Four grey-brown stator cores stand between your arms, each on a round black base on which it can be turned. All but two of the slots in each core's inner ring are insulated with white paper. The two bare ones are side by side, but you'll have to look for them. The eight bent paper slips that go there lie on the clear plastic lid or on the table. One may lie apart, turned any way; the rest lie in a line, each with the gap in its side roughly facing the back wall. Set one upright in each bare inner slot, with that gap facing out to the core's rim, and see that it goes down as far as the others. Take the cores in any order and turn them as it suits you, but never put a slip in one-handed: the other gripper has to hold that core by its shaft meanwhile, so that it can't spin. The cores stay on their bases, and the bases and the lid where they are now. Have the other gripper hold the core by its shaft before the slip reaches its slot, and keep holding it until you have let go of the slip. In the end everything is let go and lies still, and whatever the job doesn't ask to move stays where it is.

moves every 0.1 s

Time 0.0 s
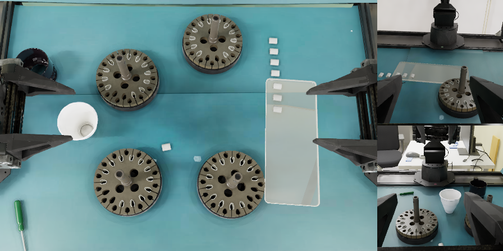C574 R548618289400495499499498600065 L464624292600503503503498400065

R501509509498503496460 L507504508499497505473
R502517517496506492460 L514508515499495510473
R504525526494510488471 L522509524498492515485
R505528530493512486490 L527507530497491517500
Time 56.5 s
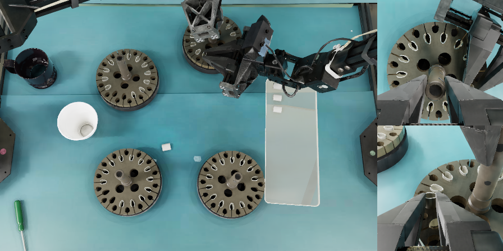C574 R515685345413533536538501592009 L523671356542591500500500400016

R501501499500500500514
R500500500500500500511
R500500500
hold
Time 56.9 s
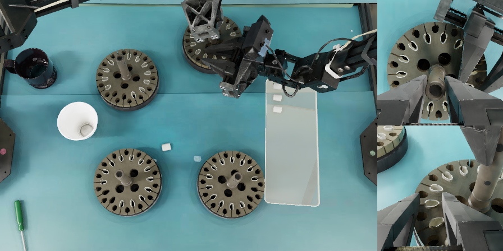C574 R515685345413533536538501592021 L523671356542591500500500400016

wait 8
L500500500500500501523
L500501500500501501523
L501499501500500500517
L503499501
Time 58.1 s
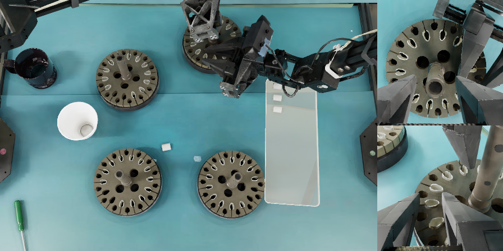C574 R515685345413533536538501592021 L522671356541591499500499400037

L502499501
L502499500
hold
L500485497501498498500
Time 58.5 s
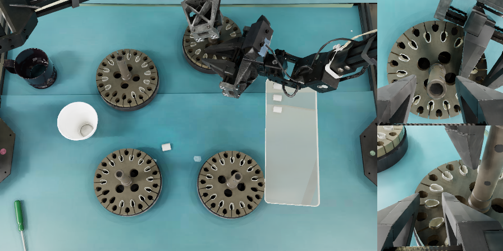C574 R515685345413533536538501592021 L522671356541591500500499400037

L498470496501496497500
L498470495501497497500
R507485497502500499505 L494457487501496496500
R515472494503500498505 L491446481501494496500
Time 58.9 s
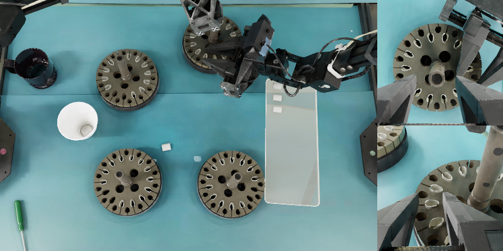C574 R516683345413534536538500592024 L521661356544590503507500400037

R525456491505500497500 L487437473501494495500
R531449490506500496500 L485438465500495495500
R536448489507501495500 L481444462500496496500
R539450491508502494500 L479448459499496496500
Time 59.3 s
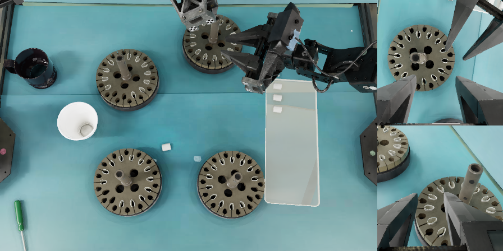C574 R526664341414535538537490592025 L517641346549587507515499401037

R544458494508503489500 L476454456499497497500
R547464497507504486500 L474457453499498497500
R539483500503504484500 L475467456498499498500
R529497502500503484500 L478475461
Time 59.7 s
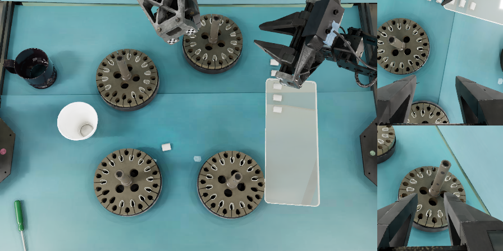C574 R540653339422544544538477590025 L509625332553584507519496402037

R523507504499503483500 L479481464498500499500
R513503505500502490500 L485490476
R508503506499501491500 L485493475
R507506507497501489500 L483494470498500501500
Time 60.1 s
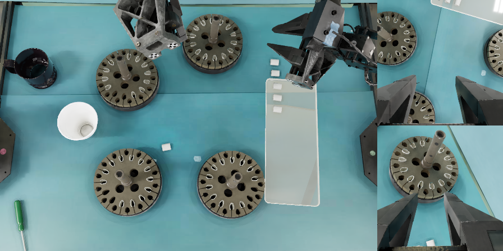C574 R546655339431557545534471589025 L504619323555583506520494402037

R508508508496501487500 L479491463
R504505506495502493500 L486495473
R503508507494503493500 L485499473498501502500
R503511507495502490500 L482503470497501503500
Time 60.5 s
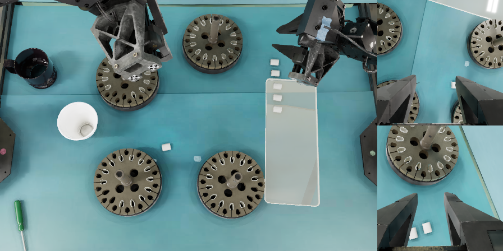C574 R548658340439567542531471591025 L498616313555583504520492402037

R504514508495502487500 L479501463497502503500
R502510507497501491500 L486503472498502502500
R501510507496501491500 L485508473498502504500
R502513507495501490500 L482514471497501506500
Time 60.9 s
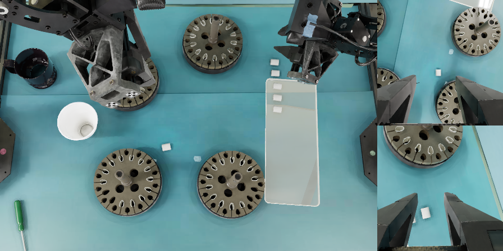C574 R550662341448576539527471592025 L493615303554584501519488403037

R503515508494501488500 L479516463497502507500
R501510507496501492500 L485514473498502505500
R501511506496501491500 L486519476499502507500
R501513507495500489500 L483526475499501509500
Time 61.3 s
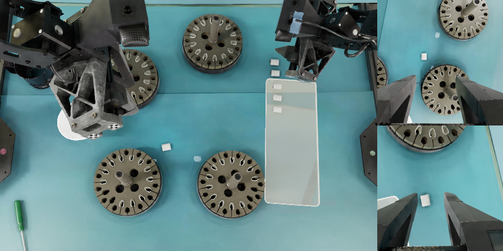C574 R552666342459584535524473593025 L487618294550587498519486403037

R501516507494500487500 L481530469498502511500
R501516507493500487500 L482535470499502513500
R501517507493500487500 L483540474500501514500
R501517507492500487500 L484544477500501515500
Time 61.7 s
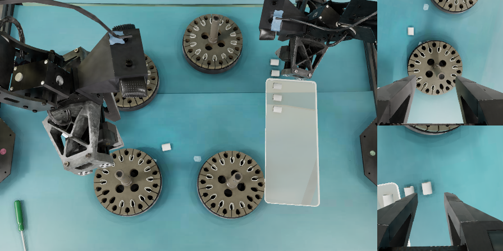C574 R553672343473592527519478596025 L482627284540592495520486403037

R500511506495500492500 L490533485501501511500
R500511506495500492500 L491535489501500513500
R500513506494500490500 L491542489502499515500
R501515506493500488500 L489550487503499518500
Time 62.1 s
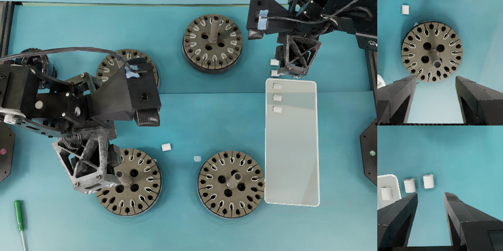C574 R554676344484597520515482597025 L479637280528596495523489403037

R501516506492500488500 L490551488503501518500
R500514506492499488500 L491550491503502517500
R501513506493500489500 L492546494503501515500
R501511505494500492500 L492538495503501513500
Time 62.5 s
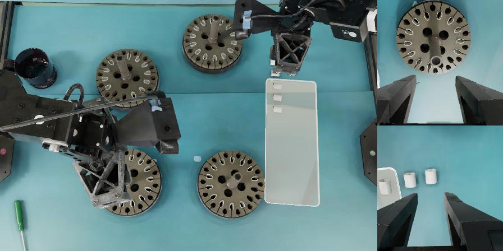C574 R555681345498599511512489599025 L478650277512599497524494403037

R500511505494500492500 L492532496503501511500
R500511505493499491500 L493528498503501510500
R500511504493499491500 L493525499502501509500
R500508504495499493500 L493522498502501508500
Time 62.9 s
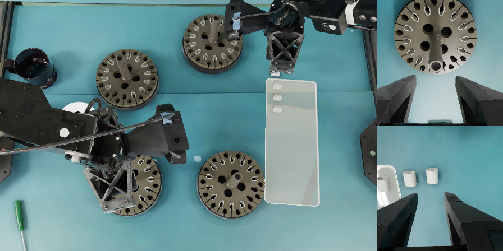C574 R555684345508600504509495599025 L477657276504600499525498403037

R500506503496500495500 L493518499502501506500
R500506504497500496500 L493514499502501505500
R500507504497501496500 L494511500502501504500
R500509504497501496500 L494509500501501504500
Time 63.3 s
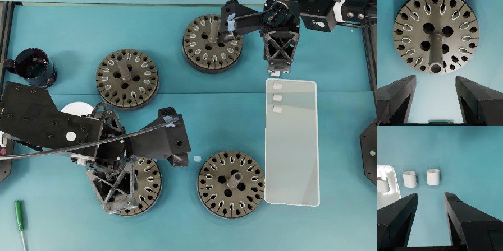C574 R555686346514599500509499600025 L477659276502600499524499403037

R501509504497501496500 L494509499501501504500
R501507504497500497500 L494509499501501503500
R500505504 L495508499501501503500
R499502503 L496506499
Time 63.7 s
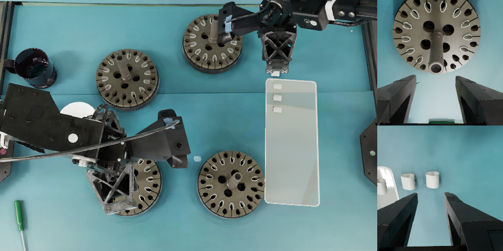C574 R556688346517599498509501600025 L476660276501600500524499403037

R499501502 L497504500
R499501503 L498503500
R499501502 L499501500
R499501503
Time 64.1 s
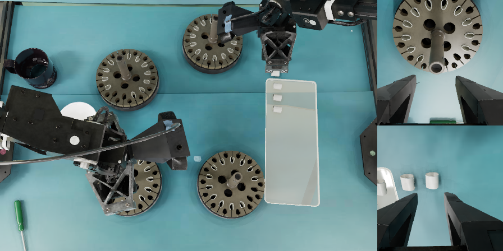C574 R556688346517599497509501600025 L475661276499600500524500403037

hold
hold
hold
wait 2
R500499494500500500495
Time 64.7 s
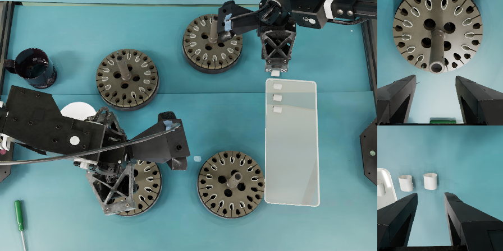C574 R556688347517599497509501600024 L475661276499600500524500403037

R499499490501500500495
R499500487
R500499485
R500498485
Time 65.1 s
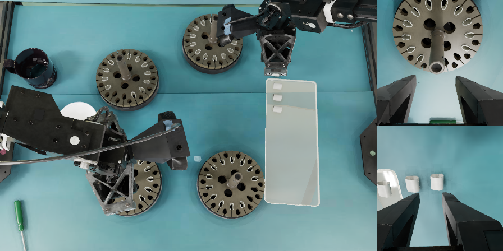C574 R556689344517599497510501600021 L475661276499600500524500403037

R499497486
R500498486
R500498487
R500498490
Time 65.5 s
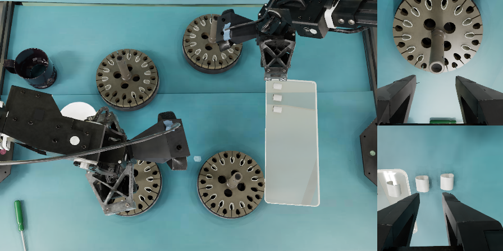C574 R555689342517599497509501600021 L475661276499600500524500403037

R501498493
R501498493
R501499494
R500499496
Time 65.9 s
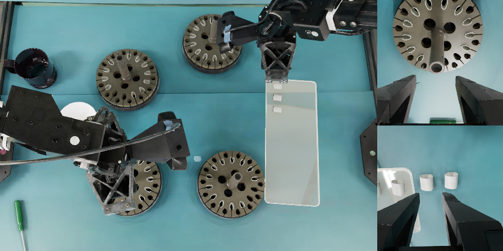C574 R555688341517599498509501600021 L475661276499600500524500403037

R501499497
hold
hold
hold
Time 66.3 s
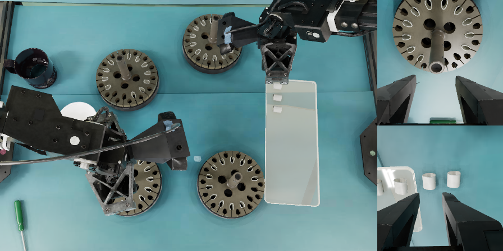C574 R555688340517599498509501600021 L475661276499600500524500403037

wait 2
R500507500 L499509500
R499511500500501500500 L498516500
R499514500 L497520500
R500515499 L498517500
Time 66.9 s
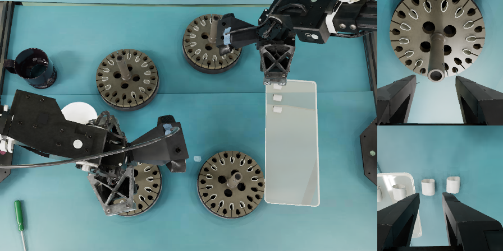C574 R555690340516599499510500600021 L475665276500600500524500403037

R502514499 L498515500
R502512498 L498511500
R502513498 L498510500
R501513499 L498510500
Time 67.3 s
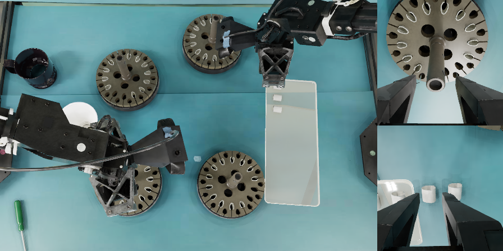C574 R555693340515599498510500599021 L475669276500600500524500403037

R502514499 L499510500
R502514499 L499509500
R503511499 L498507501
R503508499 L498504500
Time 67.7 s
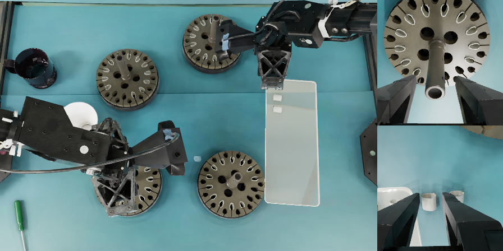C574 R555695340515599498510500599021 L475672276500600500523500403037

R502506499
R503506500 L499502501
R502504499 L499501501
L498501501
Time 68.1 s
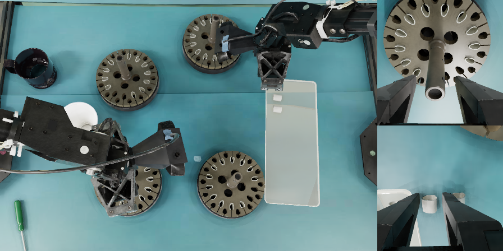C574 R555697340516599498510501600021 L475672276500600500523500403037

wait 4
R500502500
R501503500
R500503500
R500503500
R500503500
R501503500
R500502500
R500503500
R500503500
R500503500
R500503500
R500503500499500500480 L500499499500500500463
